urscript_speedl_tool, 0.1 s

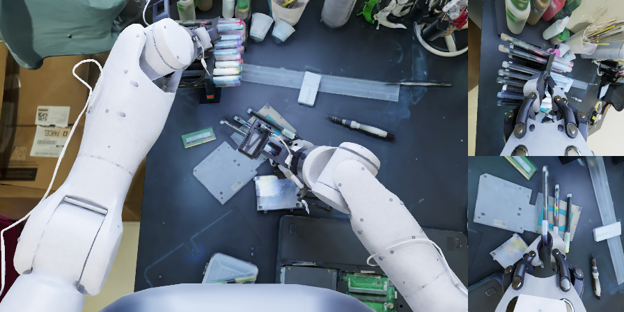R 84 979 297, -42 80 43, 51 -18 84, 8. L -47 879 500, 32 78 54, 86 -48 18, 0. Camera 1017, 0 96 28, 100 0 0

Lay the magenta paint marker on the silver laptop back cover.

speedl(in_tool([-0.017, -0.002, 0.016, 0.00, 0.00, 0.00]), a=5) # right
rq_move(255) # right
speedl(in_tool([0.000, 0.000, 0.000, 0.00, 0.00, 0.00]), a=5) # left
rq_move(255) # left
